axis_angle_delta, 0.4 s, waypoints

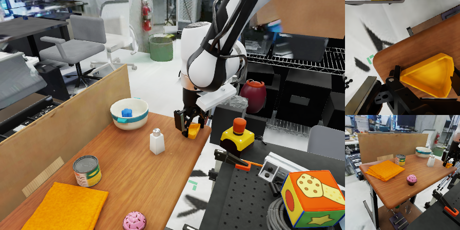R 474 -207 10, -2 0 -100, 41 91 -1, 70. Camera 254 422 507, 36 -76 -55, -90 -43 0

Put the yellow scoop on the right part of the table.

rotation: 0.88 0.33 0.35 0.1; gripper: 8.9
